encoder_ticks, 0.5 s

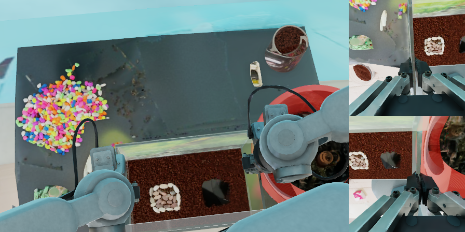R joints 14 36 -83 138 152 17 73, 192 -132 188, -4 1 -100, -26 -96 0, 5. L joints -29 -35 97 -136 -137 14 -61, 252 164 191, 9 -2 -100, -26 -97 0, 5. Camera 109 97 1338, 22 -9 -97, -37 -93 0
2210,2463,1101,3620,3780,2239,2880,5,1717,1653,3149,505,490,2211,1349,5

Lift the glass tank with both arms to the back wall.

2225,2460,1110,3633,3796,2240,2892,0,1697,1661,3144,493,471,2220,1341,0
